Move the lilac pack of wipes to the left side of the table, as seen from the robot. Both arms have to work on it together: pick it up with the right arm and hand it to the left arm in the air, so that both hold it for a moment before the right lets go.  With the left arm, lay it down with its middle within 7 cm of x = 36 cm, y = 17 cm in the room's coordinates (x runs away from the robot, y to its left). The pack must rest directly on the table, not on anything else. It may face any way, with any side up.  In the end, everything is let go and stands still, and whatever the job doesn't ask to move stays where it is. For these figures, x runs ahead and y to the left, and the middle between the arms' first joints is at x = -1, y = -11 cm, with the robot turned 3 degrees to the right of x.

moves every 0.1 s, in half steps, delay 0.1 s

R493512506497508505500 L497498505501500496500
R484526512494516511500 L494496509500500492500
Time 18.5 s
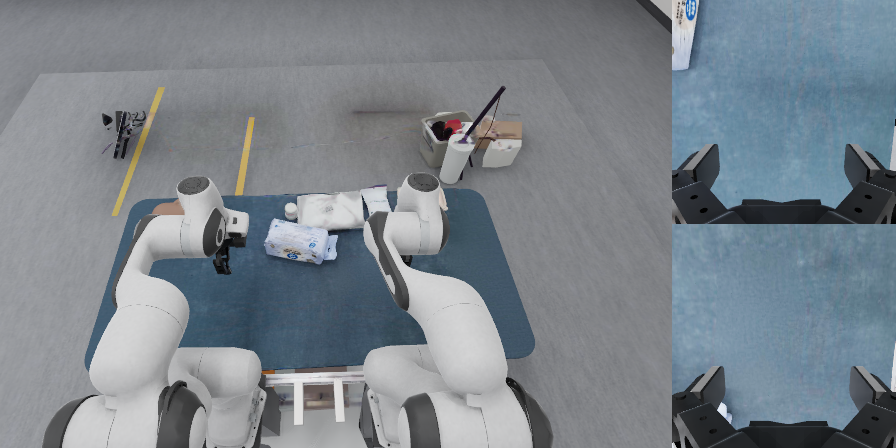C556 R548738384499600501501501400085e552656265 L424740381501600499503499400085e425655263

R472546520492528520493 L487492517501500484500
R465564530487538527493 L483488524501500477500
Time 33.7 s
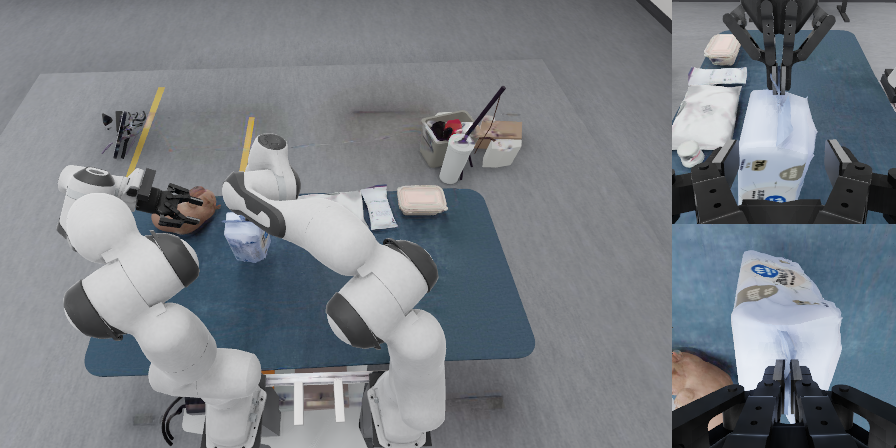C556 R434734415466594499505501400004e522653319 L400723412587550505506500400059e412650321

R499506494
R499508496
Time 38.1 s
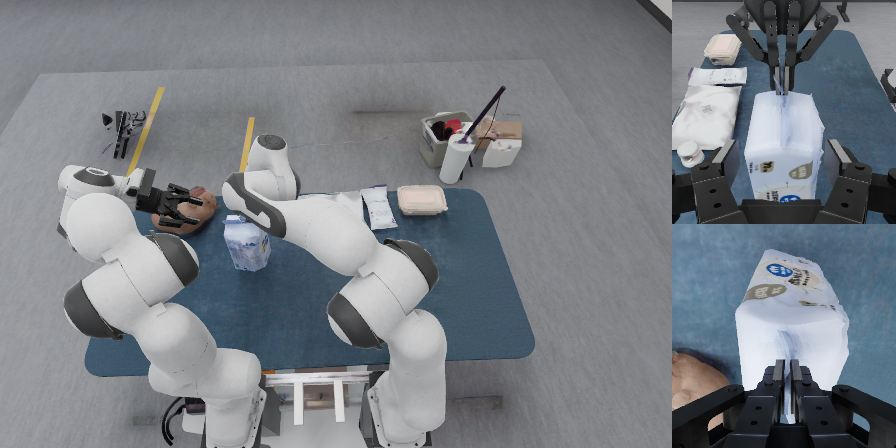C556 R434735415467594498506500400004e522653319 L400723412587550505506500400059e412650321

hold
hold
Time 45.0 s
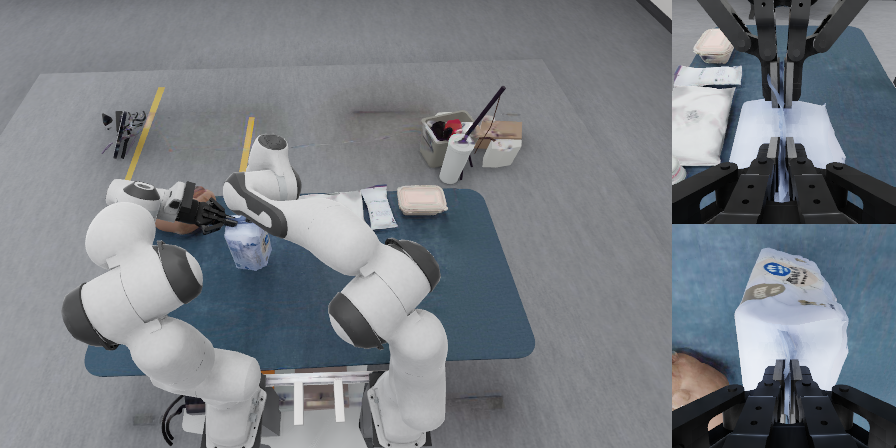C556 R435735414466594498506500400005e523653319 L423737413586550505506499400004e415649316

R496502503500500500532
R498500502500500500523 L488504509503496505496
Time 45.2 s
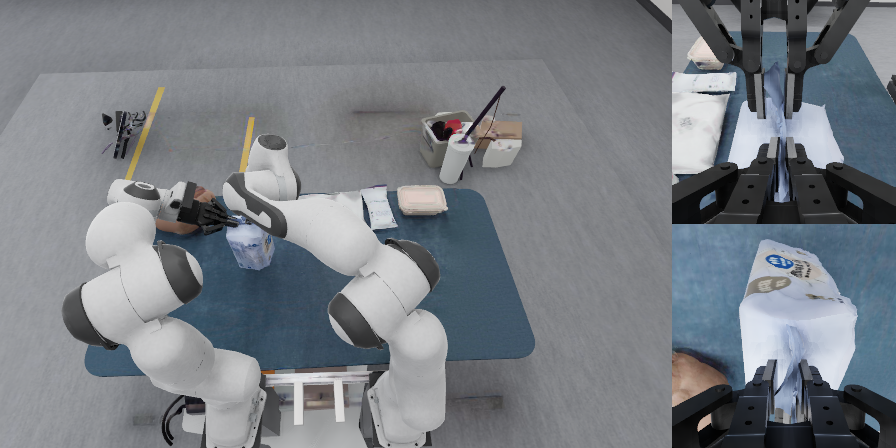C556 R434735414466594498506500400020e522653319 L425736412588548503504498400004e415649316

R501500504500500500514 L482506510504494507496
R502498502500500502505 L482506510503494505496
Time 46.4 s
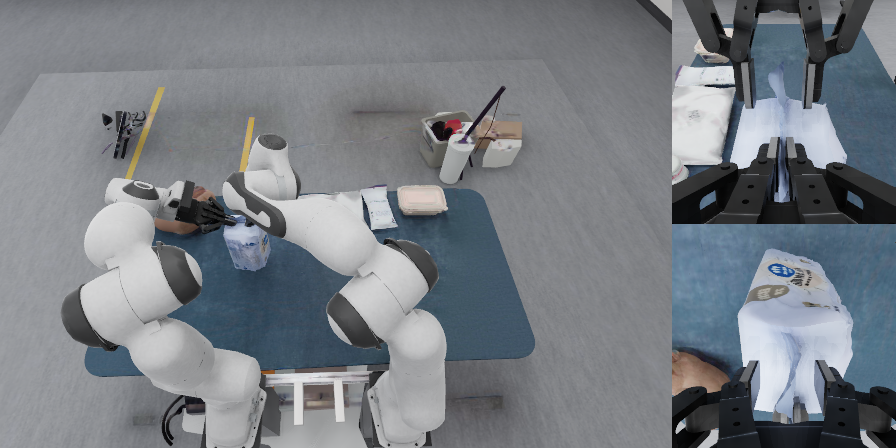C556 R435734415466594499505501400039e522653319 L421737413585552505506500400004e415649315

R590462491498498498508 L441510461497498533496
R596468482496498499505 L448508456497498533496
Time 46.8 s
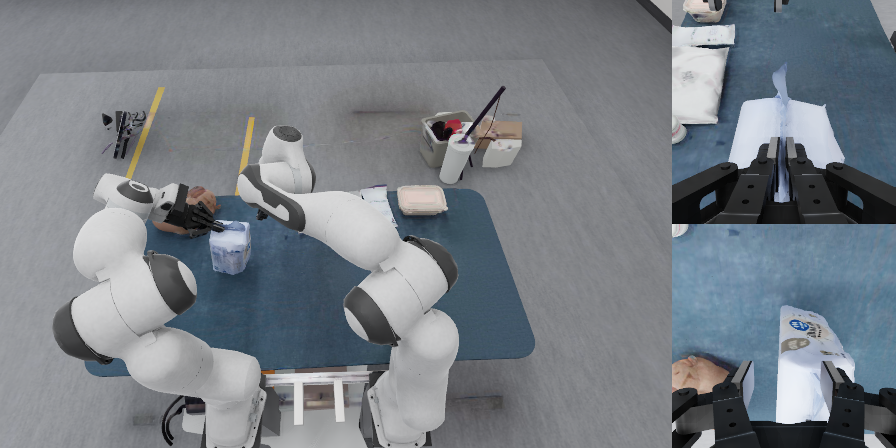C556 R445729419466594501506503400047e531651319 L412739408575566504505501400004e414648308

R595490468494500499505 L487522439496496531496
R598492469492502500505 L497528437497496533496
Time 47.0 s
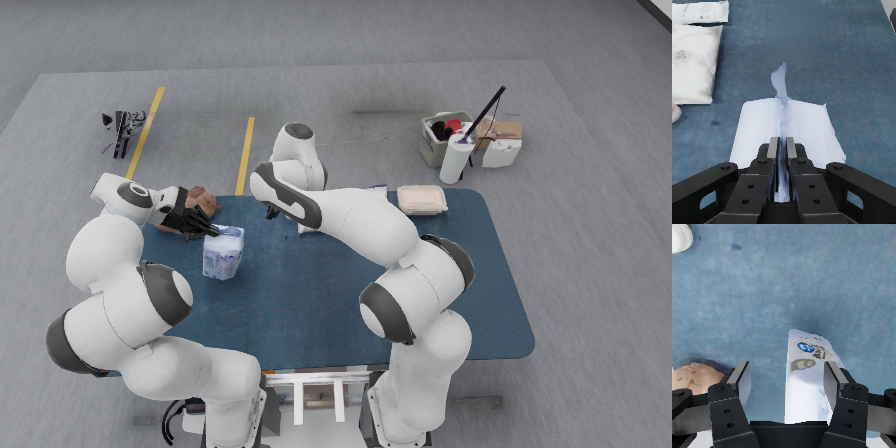C556 R452728419466594501506503400051e538649319 L409741405569573503504500400004e413647303

R600494471494502501505 L503532436497496535496
R597496476494502499505 L508532439497496533496
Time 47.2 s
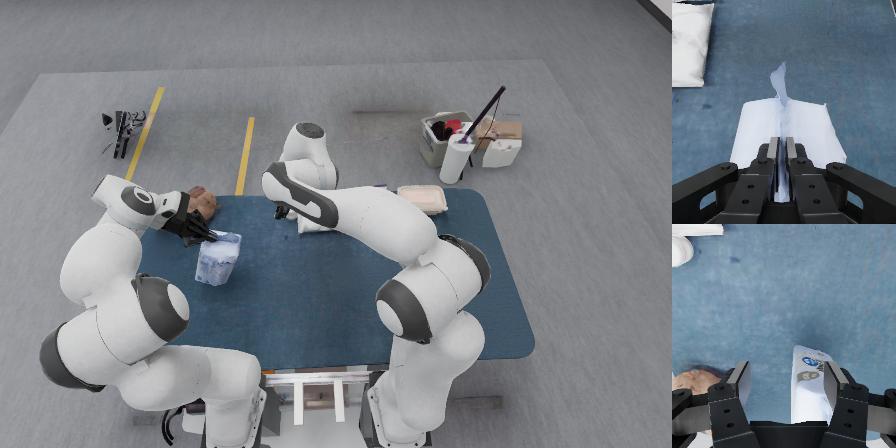C556 R459727418466594500507503400054e545649319 L408743401562578503505500400004e414647297

R599498475494502499505e599500483 L517538443499496533496
R601498475494502499505 L521542446499496535496
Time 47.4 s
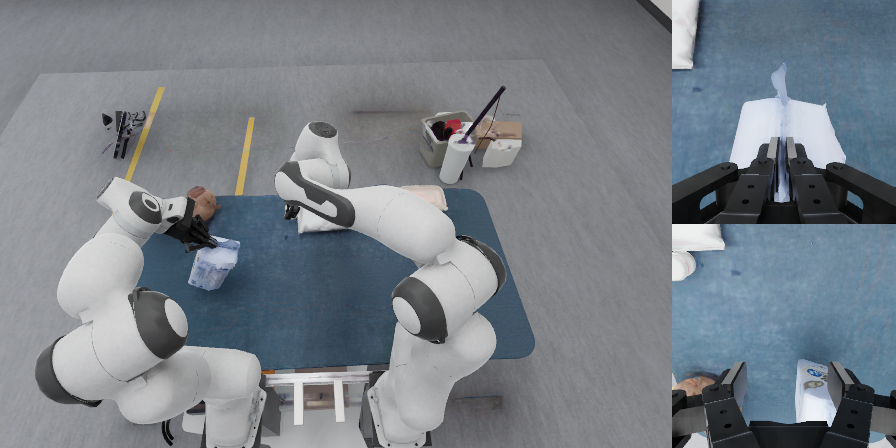C556 R466726418466594500506502400057e552648319 L408745397555584502505500400004e414648291

R597498474 L523544452499498535496
R599500473496500499505 L535546462497498535496
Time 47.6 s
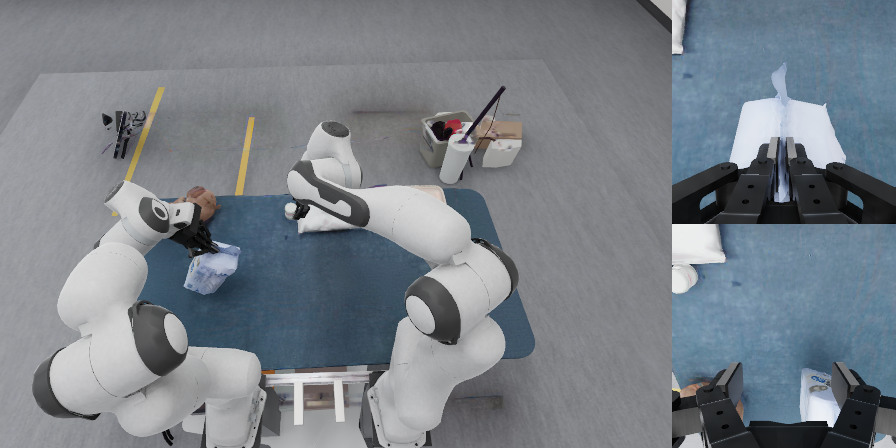C556 R473726418465594500505502400061e557648318 L409748394547588502505500400004e415648286

R601500473496498499505 L546548474498496537496
R597502474 L549548482497496535496
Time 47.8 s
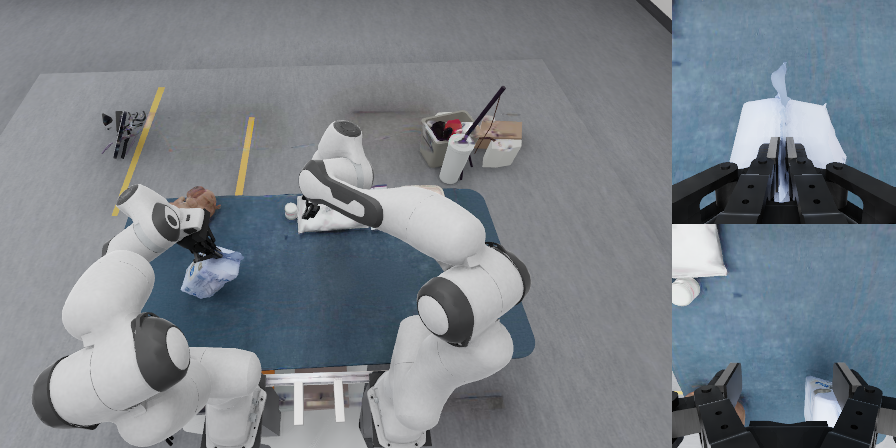C556 R480726418465594500505502400064e563649316 L412751391539592502504500400004e417649282

R599502473495496497505 L557550488498496537496
R601502475497496496505 L560550492498498537496
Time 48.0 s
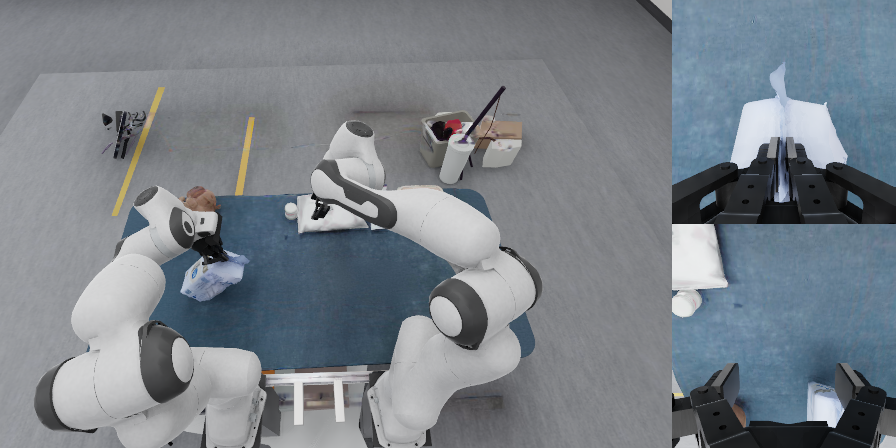C556 R487726418465594500504501400067e567650315 L416755390531595502505500400004e419649281

R597504476 L558546496497498535496
R599504477497496496505 L559548498498498537496
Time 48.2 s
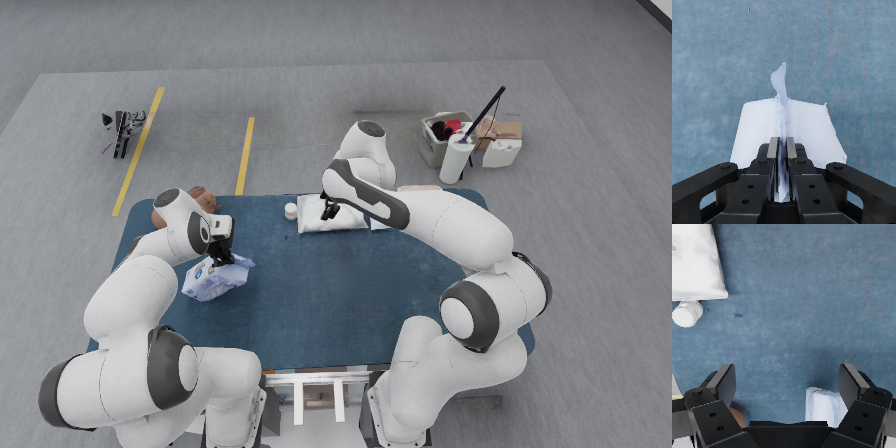C556 R492726418465594500505501400071e571650314 L419757390524597501505500400004e420649280

R601506477497496496505e551514461 L559552500498496537496
R597506478e545512462 L555554501497498535496
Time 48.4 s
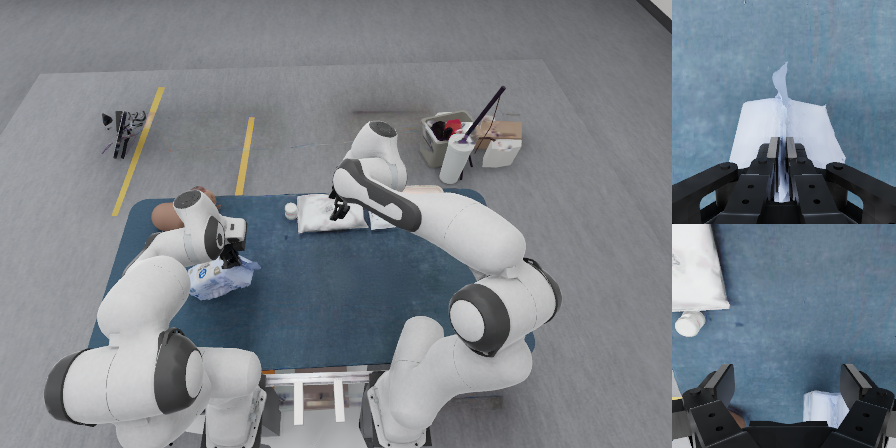C556 R499726418465594500505501400073e575651312 L424760390515599501505500400004e422649280

R600508479497498496505 L556562503495498536496
R602508479497498496505 L554570503496498538496
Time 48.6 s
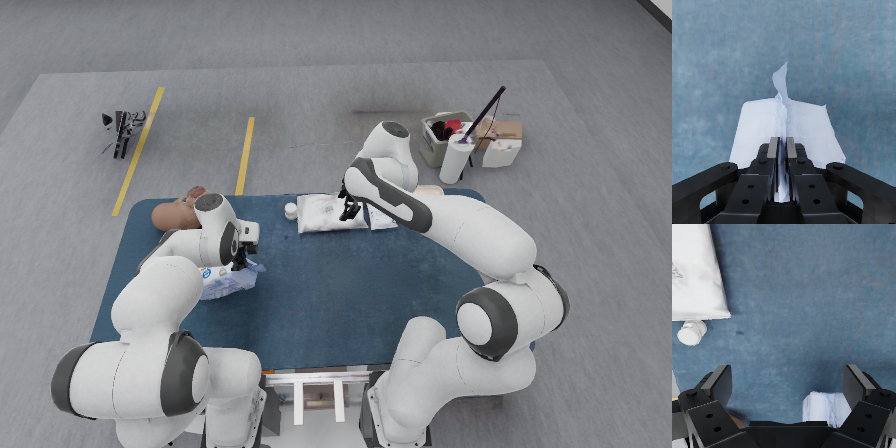C556 R507726418464593500505501400077e578652309 L429764390504600501505501400004e425649282

R596508478497498496500 L550570506495498536496
R589508477497496496500 L551578508496498538496
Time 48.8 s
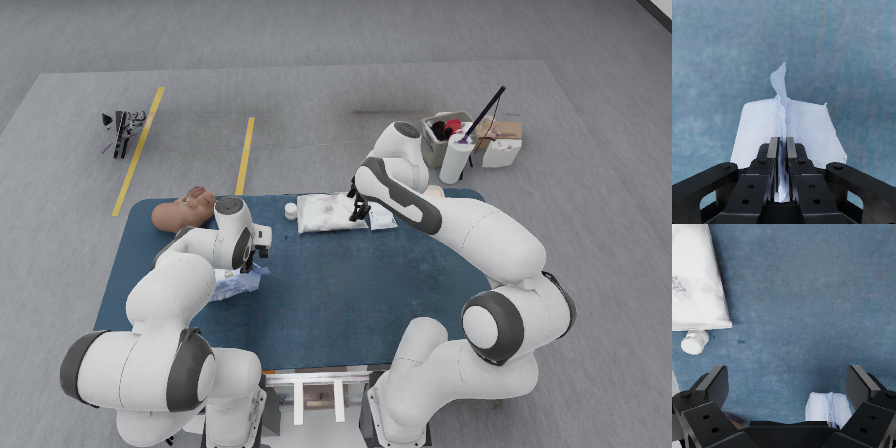C556 R514726418464593500504502400081e581653307 L433768390494600501505502400004e427648285

R581508479497496496500 L551586508494498540496
R565510480495496495500 L541576510495498534496
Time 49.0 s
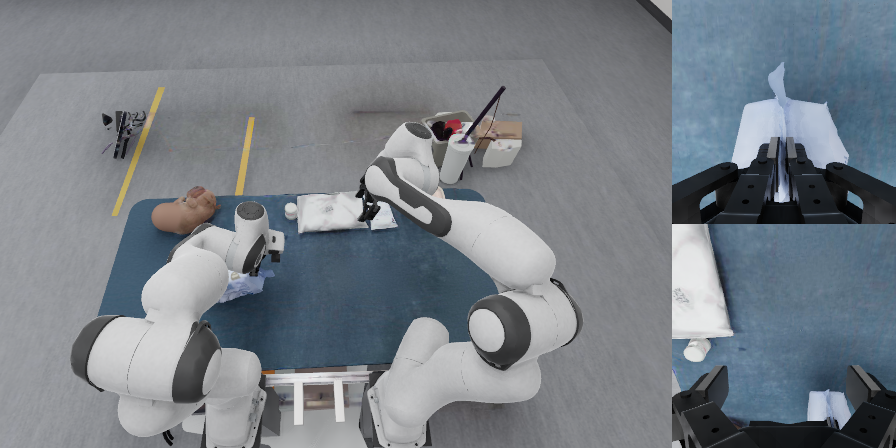C556 R519726418464593500504502400081e582653305 L436771389487599501505502400004e428648288

R551510481495496495500 L537574513494496530496
R539510482495498495500 L530568518493496526496
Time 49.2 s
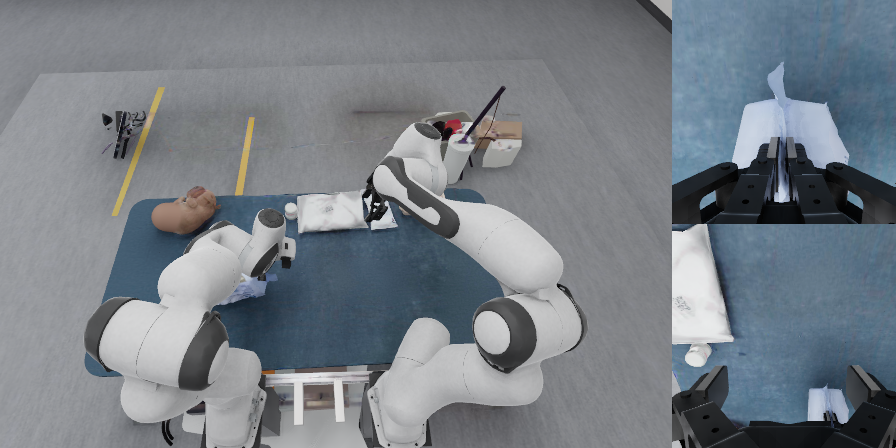C556 R525726417464593500505502400081e585654304 L440778389474597501504502400004e431647296

R531510483497498495500 L524562517493496524496
R527510484497498495500 L522556516492496522496
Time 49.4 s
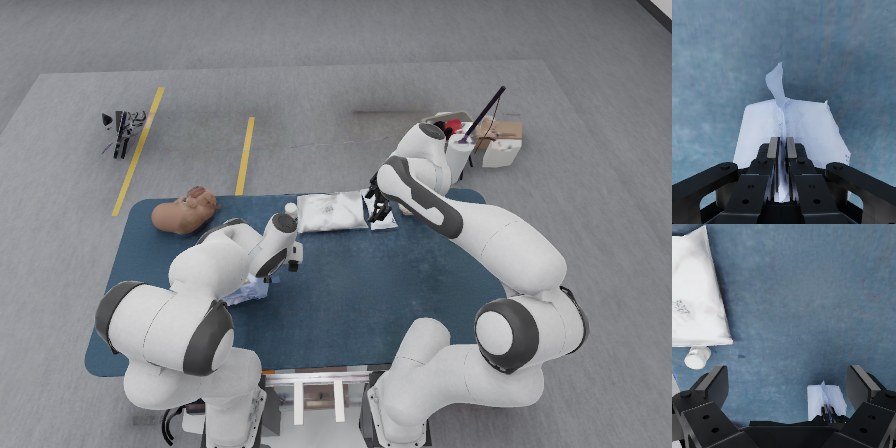C556 R527726417464593500505502400081e585655303 L442782389468595501504503400004e432647302

R525510484497496495500 L519550510492496518496
R523510483495496495500 L514546507491496516496
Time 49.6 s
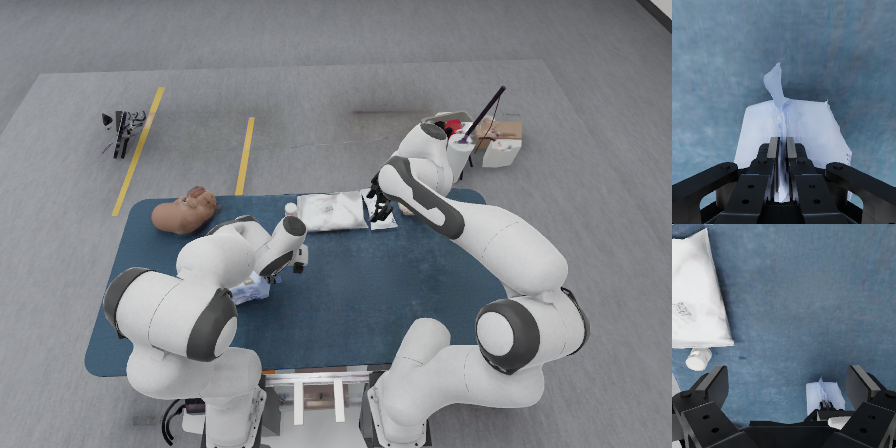C556 R528726417464593500504502400081e586655303 L444785390463593502504503400004e433647307

R519510484495498495500 L511540504491496514496
R517508484495498495500 L509538502492496512496
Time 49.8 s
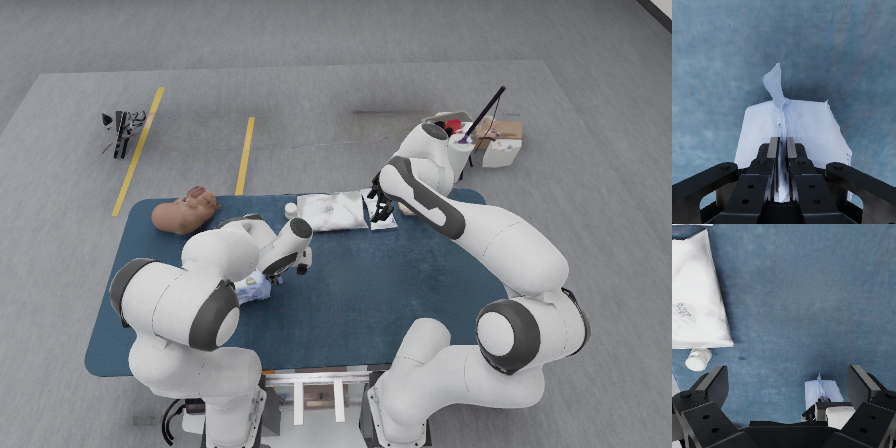C556 R528726417464593500505502400081e586655303 L445787391460592501504503400004e433648312

R515508485497498495500 L506536501492496512496
R515508485497498495500 L506536501492496512496
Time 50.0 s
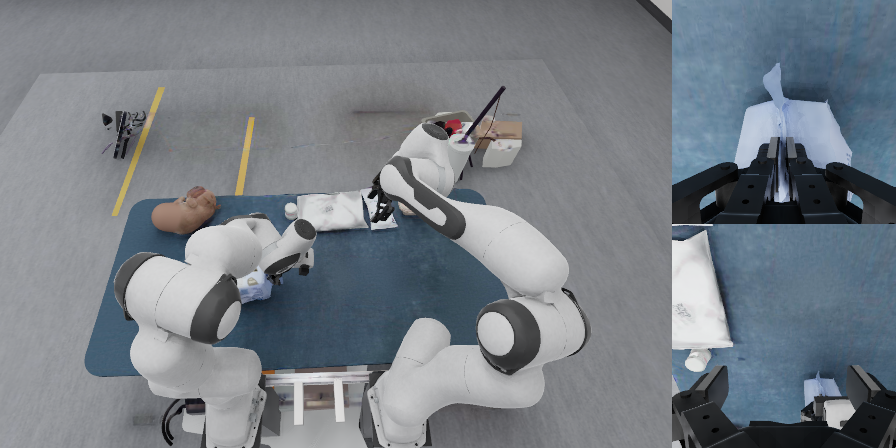C556 R528726417464593500505502400081e586655303 L445788391458591501504503400004e433648315

R515508485497498495500 L506534499492496512496
R511506485 L506528499492496510496
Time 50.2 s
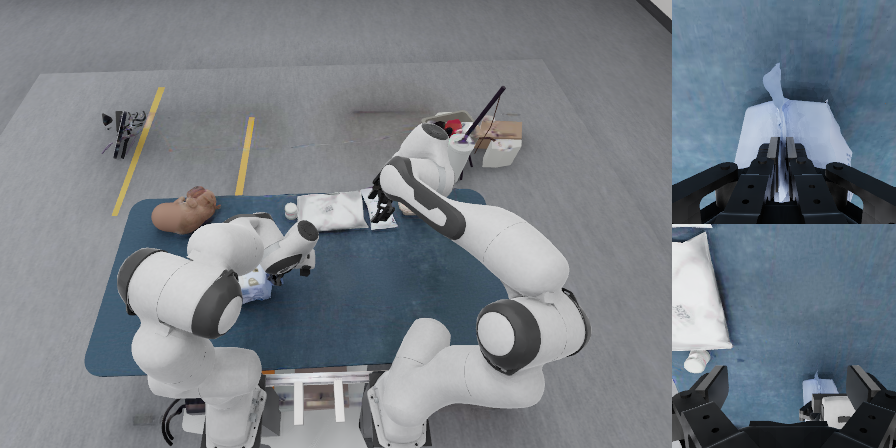C556 R529727417464593500505502400081e586655303 L446789391457590501504503400004e433649316

R508504490 L504524497491496508496
R503502493 L504520497493496506496
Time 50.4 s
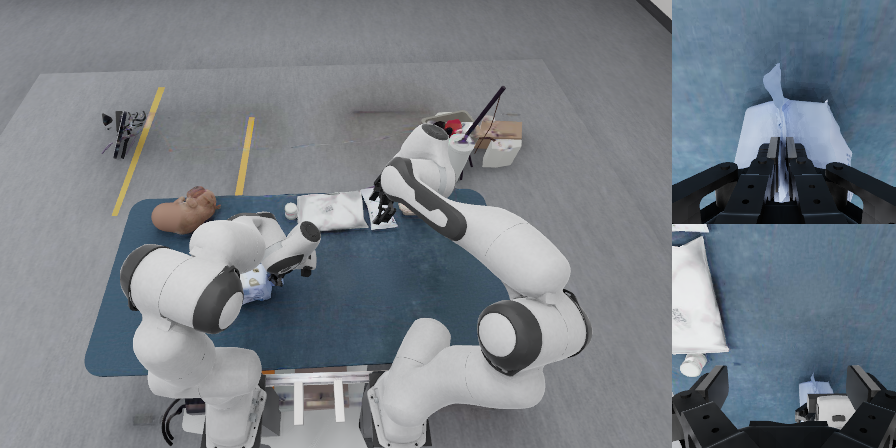C556 R530727416466594499506501400081e587655302 L446791391455589501505503400004e434649319

L503516495493498506496
L503516495493498504496
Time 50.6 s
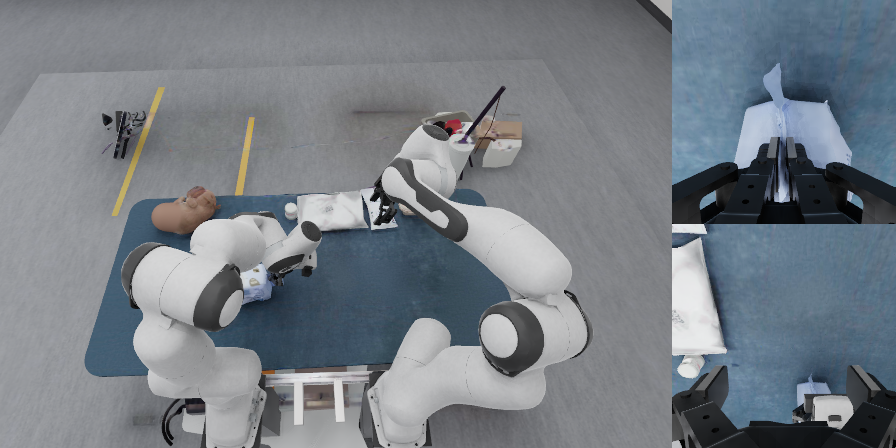C556 R530727415466594498507500400081e587655302 L446791392455589500505503400004e434649320

L503516495493498504496
L501514496495498503496
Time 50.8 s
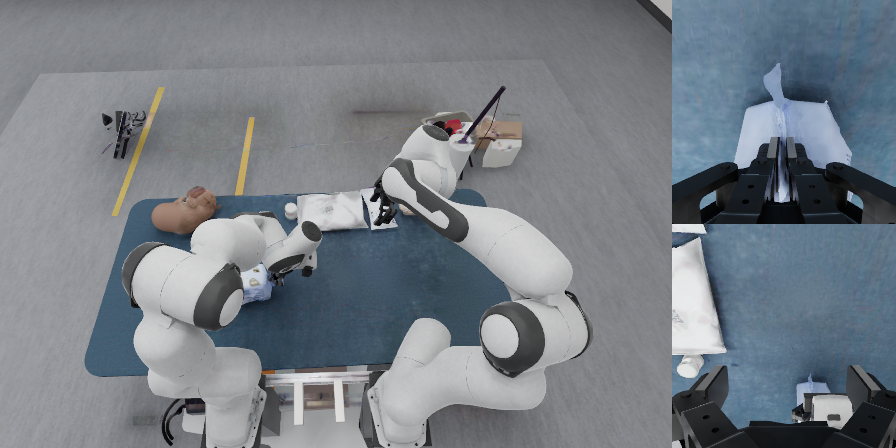C556 R530727415466594498507500400081e587656302 L446791391454589499505502400004e434650321

L502512498
L502508500
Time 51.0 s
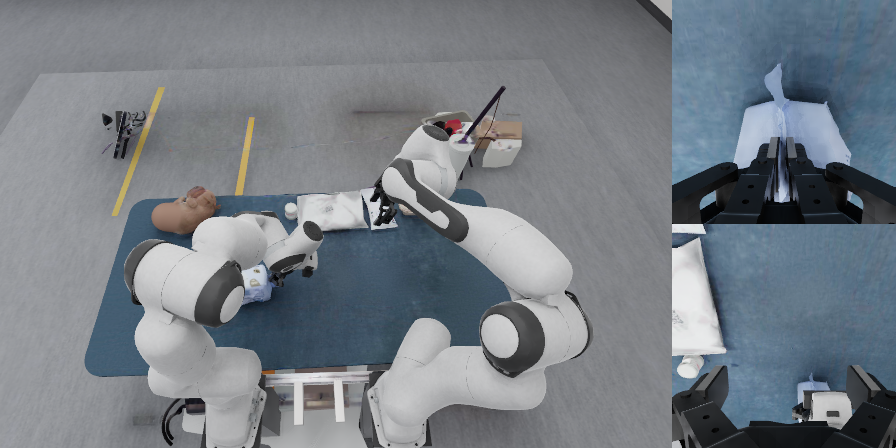C556 R530727415466594498506500400081e587656302 L446792391453588498506501400004e434650322

hold
hold
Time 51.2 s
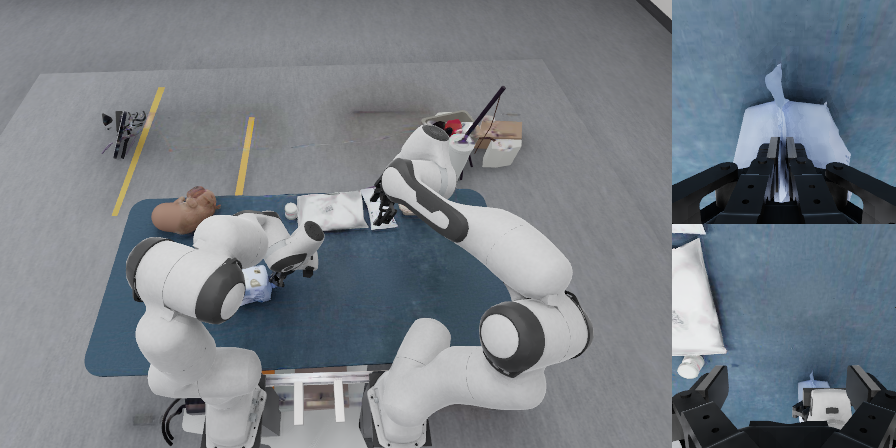C556 R530727415466594498506500400081e587656302 L446793391453588497506500400004e434650323

hold
hold
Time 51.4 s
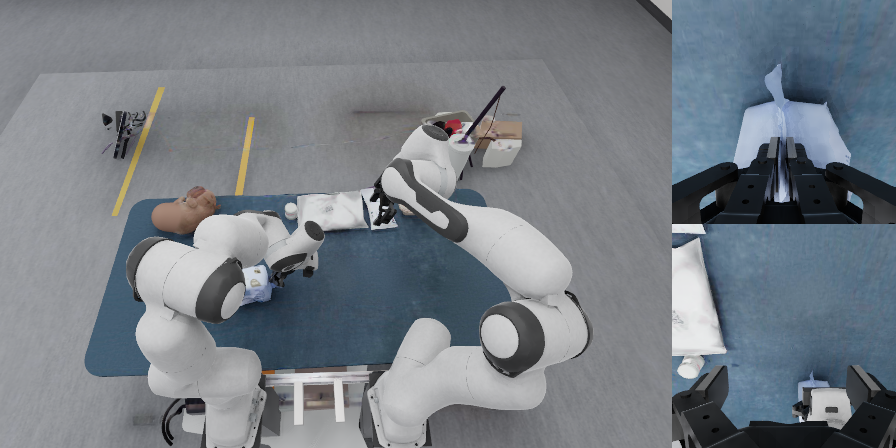C556 R530727415466594498506500400081e587656302 L446793391453588497506500400004e434650324

hold
L498500500500500500535
L498500500500500500535
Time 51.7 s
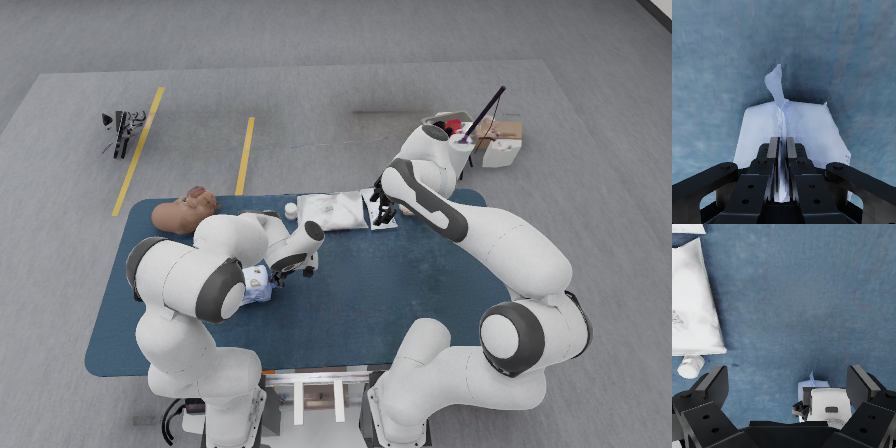C556 R530727415466594498506500400081e587655302 L446793391453588497506500400004e434650324

L498500500500500500532
L498498500502500500523
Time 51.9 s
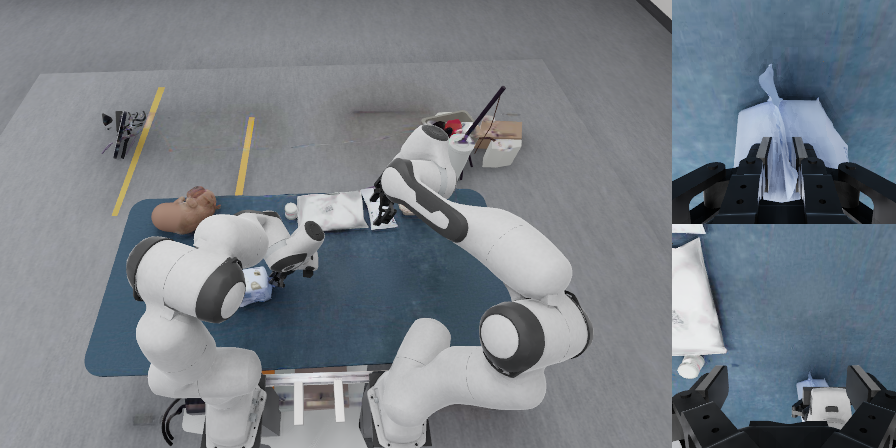C556 R530727415466594498506500400081e587655302 L446793391453588497506499400020e434651324

L498496502502500500514
L498496502502500500505
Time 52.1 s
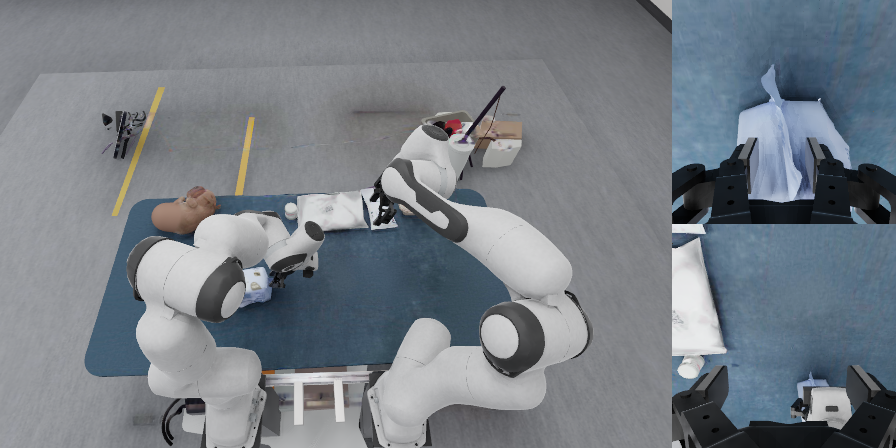C556 R530727415466594498506500400081e587655302 L446793391453588497506499400036e434651324

L498496502
L498496502
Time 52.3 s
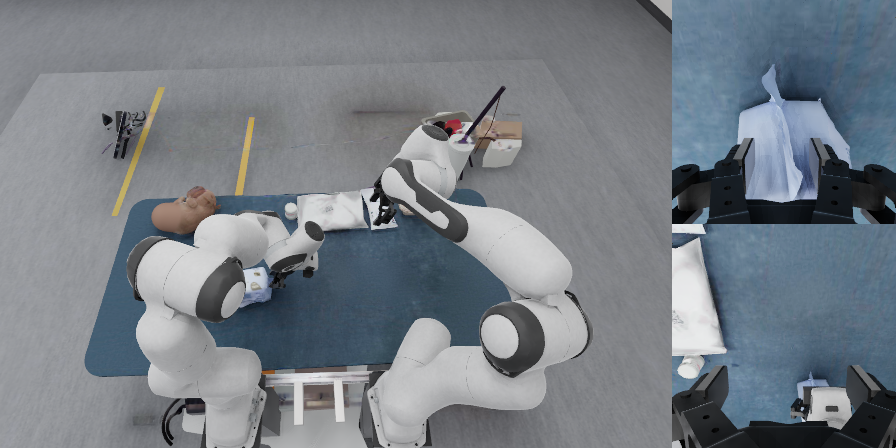C556 R530727415466594498506500400081e587655302 L446793391453588497506500400038e434651324

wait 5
L508478500500500500509
L518458498500500500509
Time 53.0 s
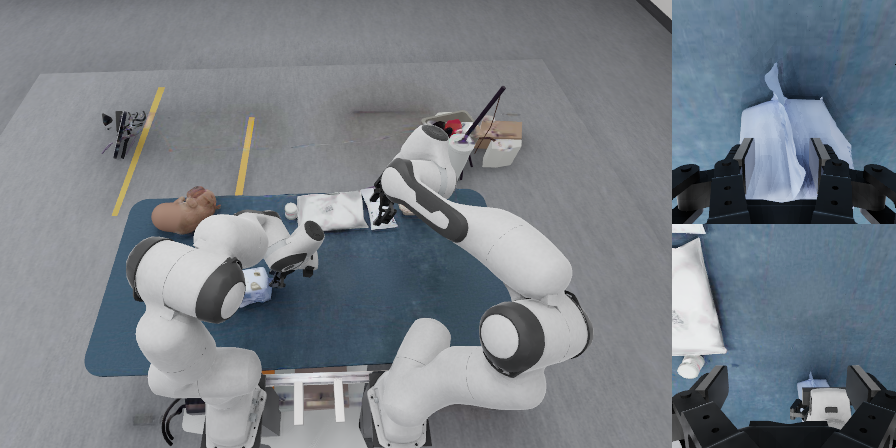C556 R530727415466594498506500400081e587655302 L446793391453588497506500400040e434650323

L528424498500500500521
L536394495498502500515
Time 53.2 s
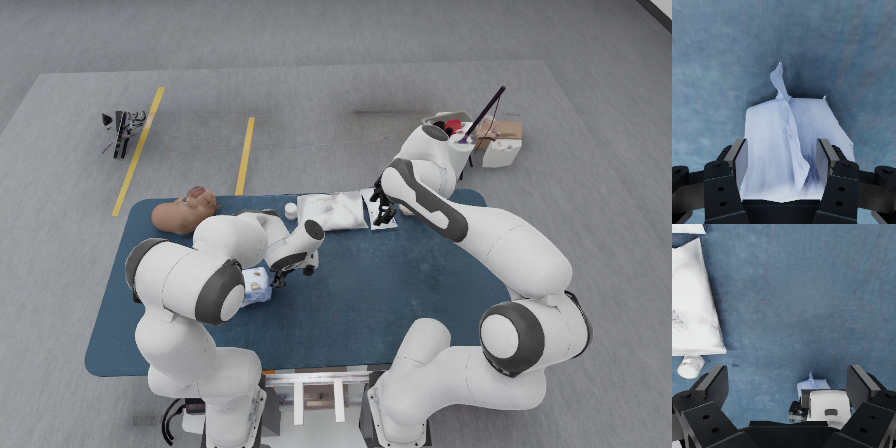C556 R530727415466594498506500400081e587655302 L447791392453588498507502400049e434650322

L531372491496502501527
L524362487494502501518
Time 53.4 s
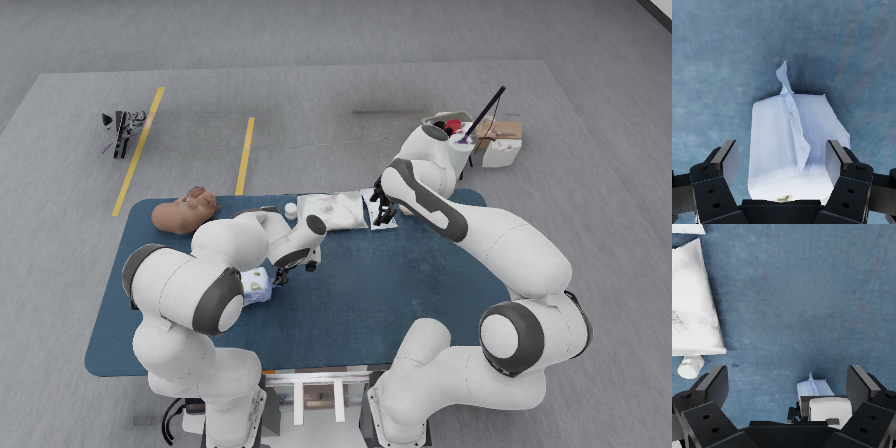C556 R530727415466594498506500400081e587655302 L449786393454589499507502400060e434649318

L515378483494502501522
L508400482492502502515
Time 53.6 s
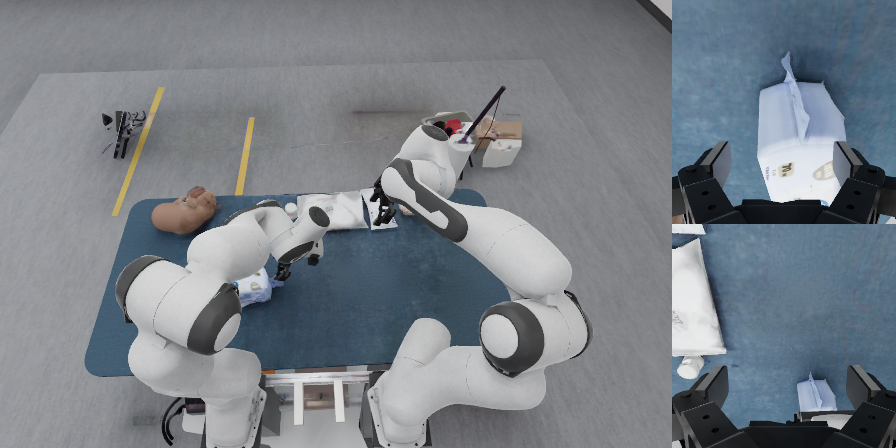C556 R530727415466594498506500400081e587655302 L451777394454589499507503400070e435648311

L504440479492502502506
L504472479490502500500
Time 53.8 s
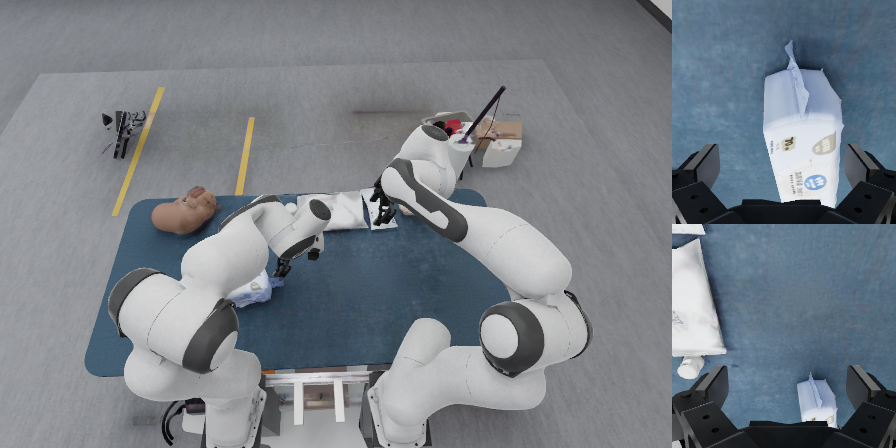C556 R530727415466594498506500400081e587655302 L452766394453588501507504400085e434647303

L504494479490502500500
L506502478488502501500
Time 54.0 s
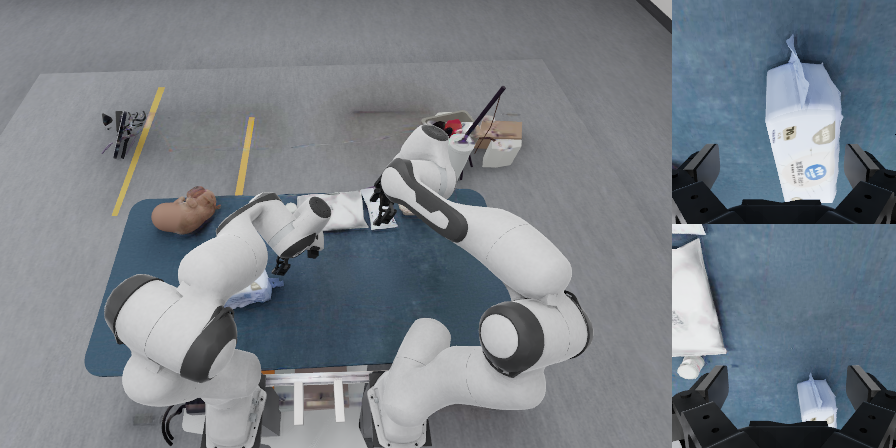C556 R530727415466594498506500400081e587655302 L452764394453588501507505400085e434647301

L506504478488502501500
L506504480488502501500
